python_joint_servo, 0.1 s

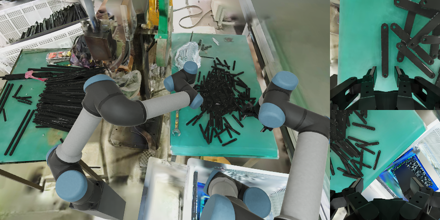R joints -205 -118 117 -88 -91 17, 318 -386 313, -3 -1 -100, -66 -75 2, 85. L joints -228 -46 70 -115 -90 -60, 599 -91 72, 0 0 -100, 21 -98 0, 33. Camera -148 -15 1101, 54 4 -84, 9 -100 1
right.servo_j([-3.573, -2.051, 2.041, -1.535, -1.586, 0.297])
right.gripper.move(0.085)
left.servo_j([-3.985, -0.795, 1.230, -2.004, -1.573, -1.055])
left.gripper.move(0.033)

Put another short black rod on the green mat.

left.servo_j([-3.984, -0.796, 1.229, -2.003, -1.573, -1.055])
left.gripper.move(0.000)
